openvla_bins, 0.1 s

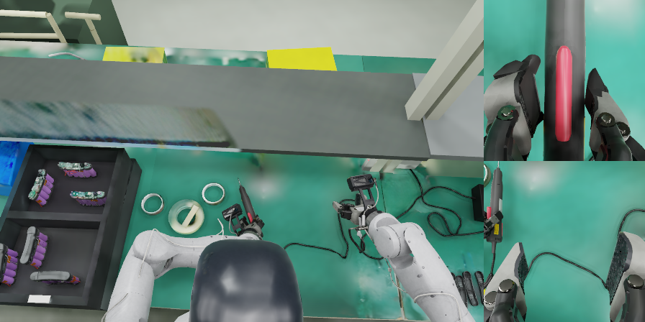R 321 129 1091, -28 -27 92, 96 -12 26, 71. L 42 227 1345, 10 -29 95, 82 -51 -24, 35. Camera 1376, 0 -47 -88

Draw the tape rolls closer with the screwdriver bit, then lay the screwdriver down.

128 128 128 128 128 128 153 124 131 132 128 119 145 0
